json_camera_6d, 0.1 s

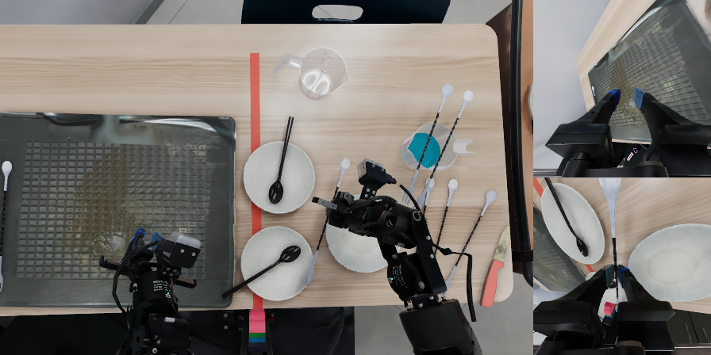R 125 62 794, -36 -3 93, 88 33 35, 4. L -201 95 693, -29 -65 70, 69 37 63, 21. Camera 857, 4 -7 -100
{"right": {"position": [0.125, 0.062, 0.794], "rotation": [0.316, -0.945, 0.090, 0.880, 0.327, 0.345], "gripper": 0.004}, "left": {"position": [-0.201, 0.095, 0.693], "rotation": [0.665, -0.666, -0.338, 0.687, 0.368, 0.627], "gripper": 0.021}}

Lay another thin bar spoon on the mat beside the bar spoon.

{"right": {"position": [0.060, 0.038, 0.789], "rotation": [0.425, -0.898, 0.117, 0.780, 0.429, 0.456], "gripper": 0.000}, "left": {"position": [-0.132, 0.086, 0.700], "rotation": [0.735, -0.600, -0.317, 0.632, 0.434, 0.642], "gripper": 0.022}}
